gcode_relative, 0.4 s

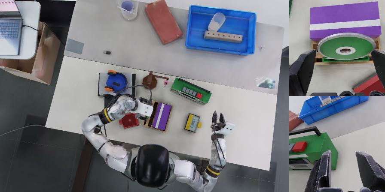R 267 -296 118, 94 1 -35, -12 -93 -34, 30. L 235 36 104, -5 -63 -77, -98 18 -9, 67. Camera 106 41 1333, 16 2 -99, 14 -99 0

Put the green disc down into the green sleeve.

T1 G91 G1 X0.0 Y0.0 Z0.0 A0.0 B0.0 C0.0 S31.1
T2 G91 G1 X0.6 Y1.1 Z-2.0 A-2.0 B0.1 C0.1 S56.7
